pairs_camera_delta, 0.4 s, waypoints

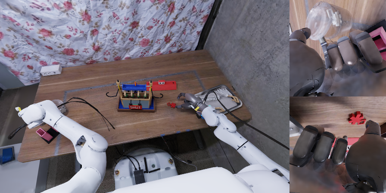R 227 44 968, -50 34 80, -33 78 -54, 57, tips -51 -123 239, -52 -191 244, -20 -140 138, -1 -142 133, 16 -150 128. L -575 49 884, 31 -42 85, -43 74 52, 15, tips -82 148 211, -80 177 216, -43 153 124, -25 150 119, -9 162 112. Camera 878, 0 -57 -83

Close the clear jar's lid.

R: position x=+0 y=+0 z=+0 grip=+2 thumb thumb_x=+0 thumb_y=+0 thumb_z=+0 middle middle_x=+0 middle_y=+0 middle_z=+0 ring ring_x=+0 ring_y=+0 ring_z=+0 | L: rotation rx=+0.0 ry=+0.1 rz=+0.0 grip=+12 thumb thumb_x=-1 thumb_y=-2 thumb_z=+1 index index_x=-1 index_y=+2 index_z=+1
